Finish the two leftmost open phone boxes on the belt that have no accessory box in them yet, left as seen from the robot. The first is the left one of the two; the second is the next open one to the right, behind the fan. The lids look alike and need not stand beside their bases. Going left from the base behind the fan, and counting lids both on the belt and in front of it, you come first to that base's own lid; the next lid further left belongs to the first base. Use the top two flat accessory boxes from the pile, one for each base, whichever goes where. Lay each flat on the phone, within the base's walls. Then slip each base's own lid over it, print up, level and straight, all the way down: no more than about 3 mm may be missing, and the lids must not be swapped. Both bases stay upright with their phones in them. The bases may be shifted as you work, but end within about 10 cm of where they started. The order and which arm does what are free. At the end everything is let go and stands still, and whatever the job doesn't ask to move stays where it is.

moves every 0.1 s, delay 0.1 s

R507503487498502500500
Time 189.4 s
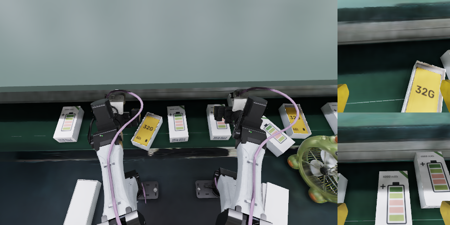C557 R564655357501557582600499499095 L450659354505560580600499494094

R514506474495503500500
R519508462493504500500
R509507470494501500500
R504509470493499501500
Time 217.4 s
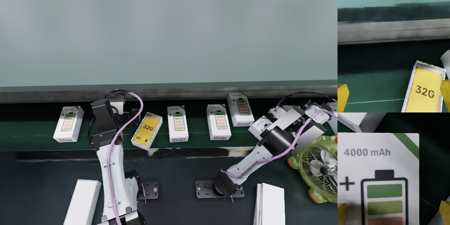C557 R624695353488592537581488557093 L450659354505560580600499494094

R500522496495501504460
R502521498496501502460
R507519500497500499460
R509518501498500498460
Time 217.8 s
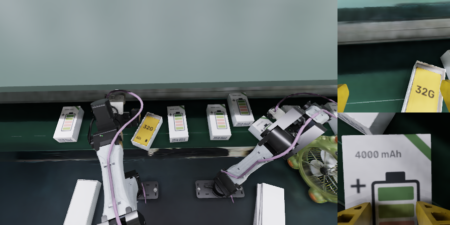C557 R621696352482592535583495556035 L450659354505560580600499494094

R512517502498500496474
R513517501498500495491
R513515499497500495500
R513515499497500495500
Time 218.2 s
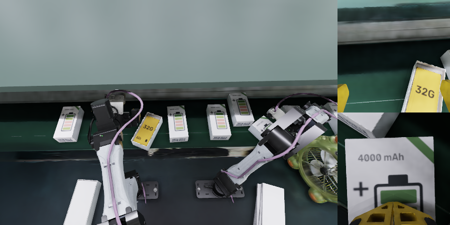C557 R620696353481591536583496556000 L450659354505560580600499494094

R512514499497500495500
R512514499497500495500
R511514499497500495500
R511514499497500496500
R511514499497500496500
R511514499497500496500
R511514499497500496500
R511514499497500496500
R511514499497500496500
R511514499497500496500
R511514499497500496500
R511514498497500496500
R511514498497500496500
R511514498497500496500
R506503497497500498500
R501493496497500500500
R502483498498500499500
R505473501500500498500
R500466498502499496540
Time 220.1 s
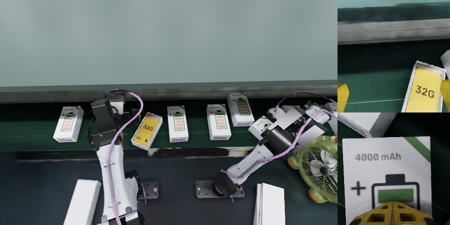C557 R621695353482591536583494556000 L450659354505560580600499494094

R493463494503499494540
R487471488503499493540
R486479485503499492540
R490489486503499492540
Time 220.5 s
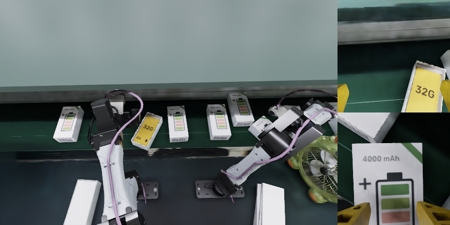C557 R620689352485591538582489556056 L450659354505560580600499494094

R496494489503500492527
R500494491503500491512
R502491493503500491500
R503489493503500490500
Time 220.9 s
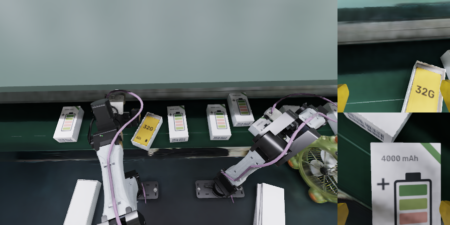C557 R615690349488591540581486557093 L450659354505560580600499494094

R502490492503500491500
R503490492502500492500
R504489494502500494500
R506488496502501495500
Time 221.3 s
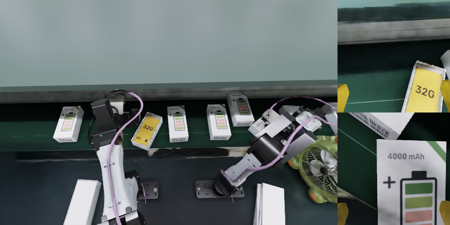C557 R614691347492591541580482557093 L450659354505560580600499494094

R505488496501501495500
R503488496501501496500
R502488496501501496500
R502490497
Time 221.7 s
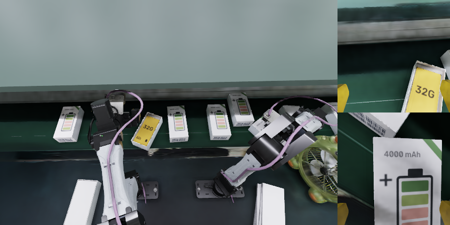C557 R615690347494591542579479557093 L450659354505560580600499494094

R501495497
R500500498
R499501498
R498501499
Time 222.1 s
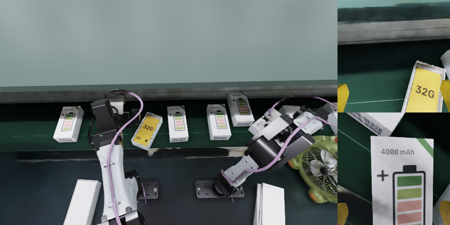C557 R616688347497590543579476556093 L450659354505560580600499494094

R498501499
R498501499
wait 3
R502507504501500499500
R505514508502501498500
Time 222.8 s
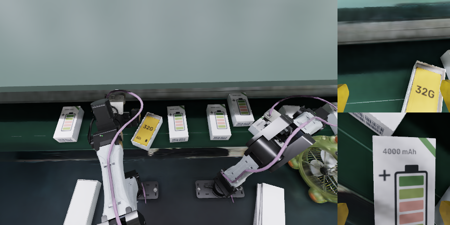C557 R616688346497591542579477556093 L450659354505560580600499494094

R508515510
R512513512502501498500
R514511512501501500500
R513510511499501501500
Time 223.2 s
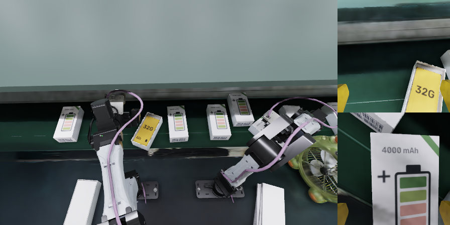C557 R616691347497590543579476556093 L450659354505560580600499494094

R514507512498501503500
R515503514497501504500
R512503512495501507500
R506506509493501510500
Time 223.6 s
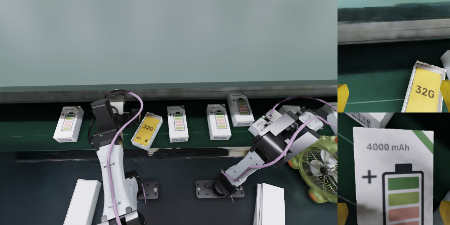C557 R620693349496591542580478556093 L450659354505560580600499494094

R505508508493501510500
R505509508494501509500
R504508507495500507500
R501510506496500505500
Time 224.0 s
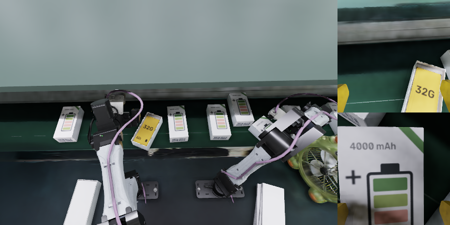C557 R623694351490592537581486556093 L450659354505560580600499494094

R500511505497500504500
R500512505498500503500
R499515504498500503500
R498517504498500503500
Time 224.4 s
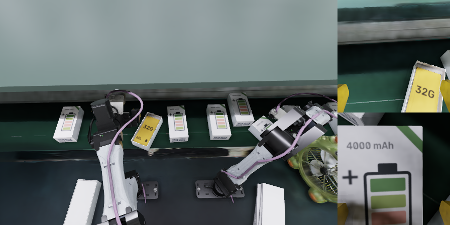C557 R624695352488593535582489556093 L450659354505560580600499494094

R498519504498500504500
R498519504498500504500
R498519504498500504500
R498519504498500503500
R498519504498500503500
R497518503498500504460
R497518503498500504460
R500517504499500502460
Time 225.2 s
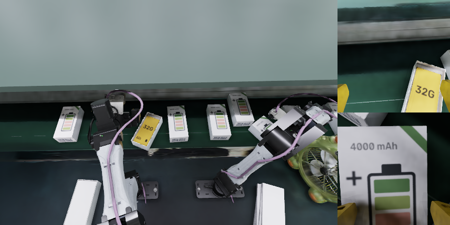C557 R622695351485593534583493556065 L450659354505560580600499494094

R505516507500499499460
R506515507500499498460
R508515507500499497475
R508515506500499497492
